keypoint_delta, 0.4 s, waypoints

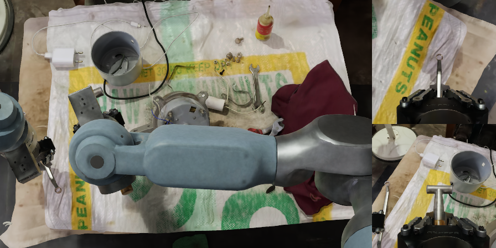R -181 934 310, -20 87 45, 92 0 40, 22. L -305 1031 229, 2 100 -3, -88 0 -48, 9. Camera 1045, 0 95 30, 100 0 0

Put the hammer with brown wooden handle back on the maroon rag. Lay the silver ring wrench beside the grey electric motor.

R583429530532499517494500494 L501489500509500504492500495
